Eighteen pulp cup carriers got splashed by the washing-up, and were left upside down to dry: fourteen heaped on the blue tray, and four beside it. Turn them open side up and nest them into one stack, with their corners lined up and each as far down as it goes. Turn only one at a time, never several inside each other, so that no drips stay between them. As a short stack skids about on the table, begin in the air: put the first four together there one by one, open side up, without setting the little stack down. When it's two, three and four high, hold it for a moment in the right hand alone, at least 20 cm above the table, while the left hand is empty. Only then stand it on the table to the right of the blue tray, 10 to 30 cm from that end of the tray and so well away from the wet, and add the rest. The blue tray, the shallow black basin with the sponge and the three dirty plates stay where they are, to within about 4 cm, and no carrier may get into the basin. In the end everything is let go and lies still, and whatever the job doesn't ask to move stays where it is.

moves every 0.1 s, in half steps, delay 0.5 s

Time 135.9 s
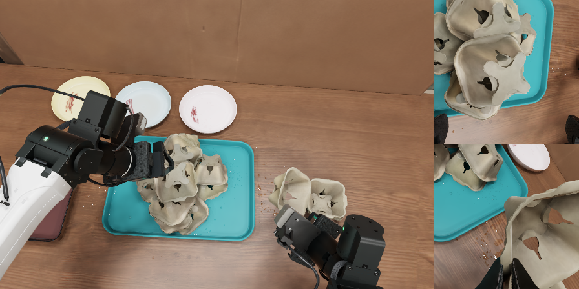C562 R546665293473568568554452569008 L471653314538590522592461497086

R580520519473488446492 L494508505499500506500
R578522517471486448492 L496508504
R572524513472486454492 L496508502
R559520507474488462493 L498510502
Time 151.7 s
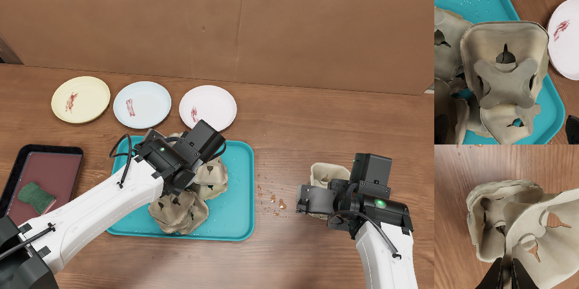C562 R573673304516593534514464592008 L483671330492585551555461574086

R509506489
R505502489
R505502491
R505502491
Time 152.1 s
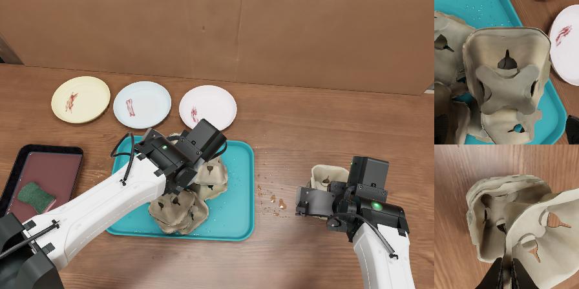C562 R574675304519592534513463592008 L482672330489585551553461575086

R505500493
R504500496
hold
hold
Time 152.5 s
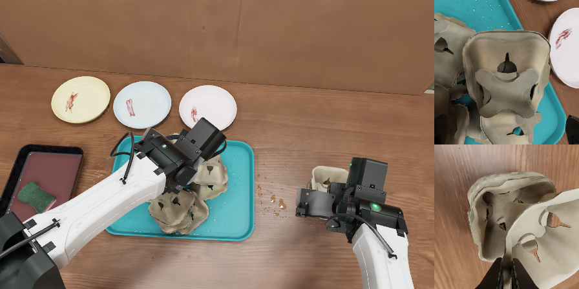C562 R575676303520592534513463592008 L482672331489585551553461575086

hold
hold
hold
R504524500506500499492 L499524512
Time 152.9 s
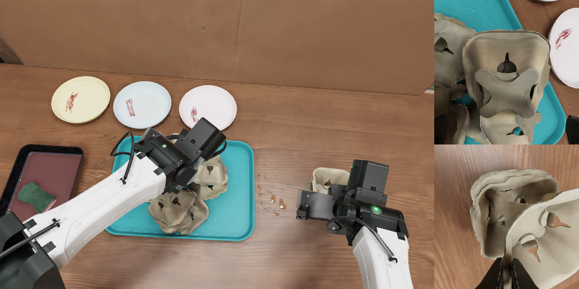C562 R575676302520592534512463592008 L482672331489585551553461575086

R508548499510500499492 L496548526502498500500
R503556492 L495558529
R497550490 L487564515495500507500
R496534496 L489552507495502507500
R496530498 L490542505496504504500
R496522498 L492530499496504502500
